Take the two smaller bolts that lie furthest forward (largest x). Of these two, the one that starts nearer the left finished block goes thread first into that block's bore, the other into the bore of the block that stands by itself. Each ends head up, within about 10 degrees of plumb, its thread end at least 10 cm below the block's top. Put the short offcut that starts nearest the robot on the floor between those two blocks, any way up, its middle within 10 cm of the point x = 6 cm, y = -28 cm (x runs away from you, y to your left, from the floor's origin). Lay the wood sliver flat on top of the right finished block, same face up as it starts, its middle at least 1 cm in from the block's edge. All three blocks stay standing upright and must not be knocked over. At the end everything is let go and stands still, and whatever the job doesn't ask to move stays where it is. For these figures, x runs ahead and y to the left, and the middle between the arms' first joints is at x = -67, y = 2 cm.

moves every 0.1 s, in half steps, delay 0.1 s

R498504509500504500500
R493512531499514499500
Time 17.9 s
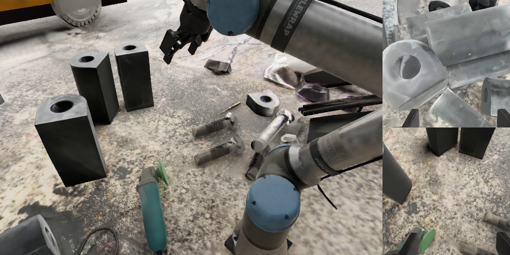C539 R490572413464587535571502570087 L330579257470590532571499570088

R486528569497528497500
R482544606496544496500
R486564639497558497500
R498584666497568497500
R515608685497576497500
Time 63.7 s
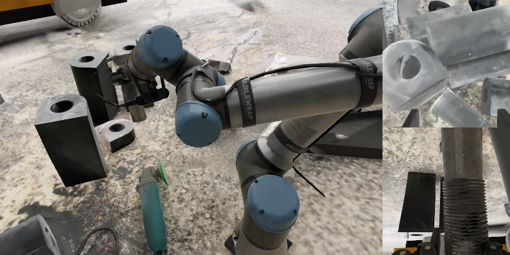C539 R451589415457560567415499447041 L330579257470590532571499570088

R473480500507486504490
R473478500509488505490
R479480500506490505490
R479484500506490505490
R476482500506488505490
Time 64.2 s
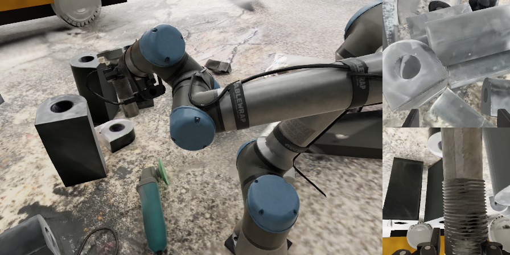C539 R446585414448555565421499438041 L330579257470590532571499570088

R472476498507486507490
R474480498506488505490
R473478500507488507490
R477480501506490505490
R477480501506490505490
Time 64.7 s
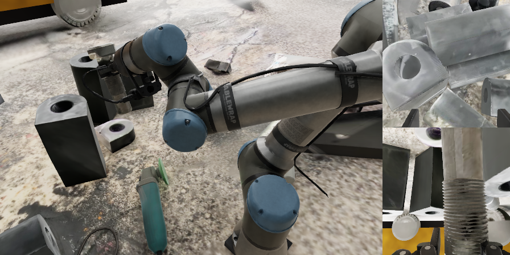C539 R439581413438549562429499430041 L330579257470590532571499570088

R476482500506488505490
R472478498506486508490
R472478498506486508490
R470476497506486508490
R477482498506490505490
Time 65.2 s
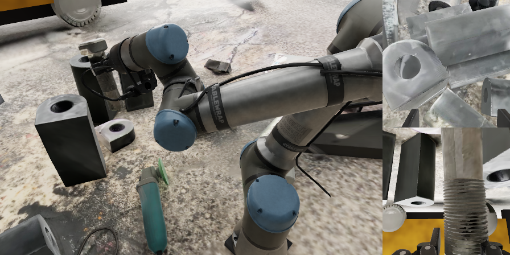C539 R433577412430544556437499422041 L330579257470590532571499570088

R476482500505490507490
R476482500505490507490
R469478499505486510490
R470480497506486508490
R469480499506486508490
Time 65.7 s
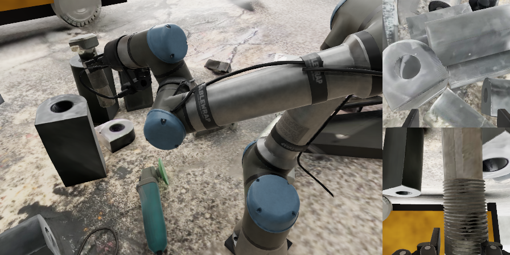C539 R428574411423539551444499417041 L330579257470590532571499570088

R476482500505490507490
R476484500505490507490
R474484498503490508490
R469482499505486510490
R469482499503486508490
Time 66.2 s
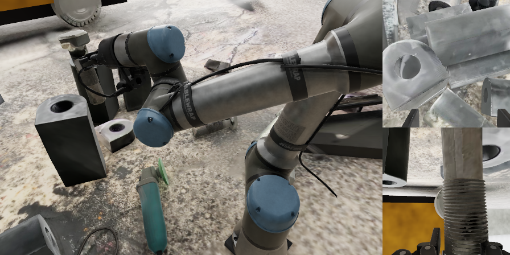C539 R421571410416532544453499412041 L330579257470590532571499570088

R469482499506486508490
R477484498505490507490
R477486498503490508490
R474486498503488508490
R467486497502486510490
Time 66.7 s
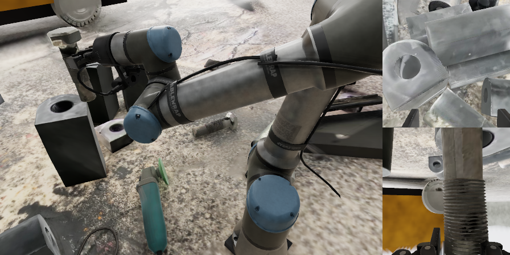C539 R416569410411528537461499408041 L330579257470590532571499570088

R467486497505486510490
R467486497505486510490
R474488498503490508490
R476488500500494506490
R474490498
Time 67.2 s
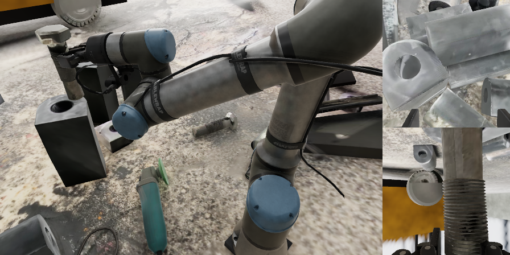C539 R409568409406522528471499404041 L330579257470590532571499570088

R469490499
R467494497
R470494497
R474492498
R477496498
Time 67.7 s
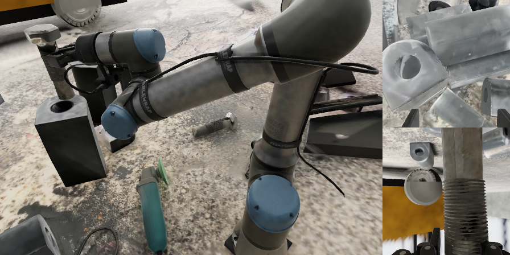C539 R402567408406521527472499404041 L330579257470590532571499570088

R479500500
R480502498
R484498499
R486498498
R487498499
